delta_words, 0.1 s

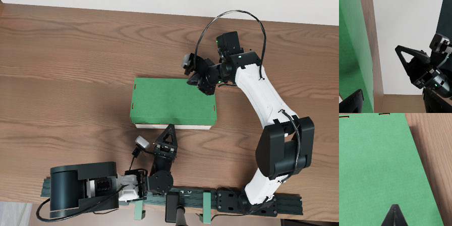R 78 770 361, -65 75 11, 27 9 96, 0. L 13 773 194, 24 6 97, 0 -100 7, 58. Camera 925, 1 95 31, 100 -1 0

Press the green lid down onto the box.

R left 22 down 7 away 1 tipaway 2 ccw 7 tipleft 2 L right 3 down 3 near 1 cw 1 tipleft 1
